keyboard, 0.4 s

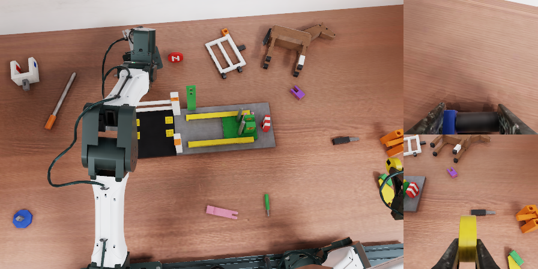R 403 651 150, -9 57 82, 99 0 11, 11. L -173 891 569, -19 72 67, 95 -3 31, 37. Camera 910, 1 94 33, 100 -1 0

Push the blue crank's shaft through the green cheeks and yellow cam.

R> a3 w30 q12 x11 L> d25 r41 w10 k4 e5 j1 x13
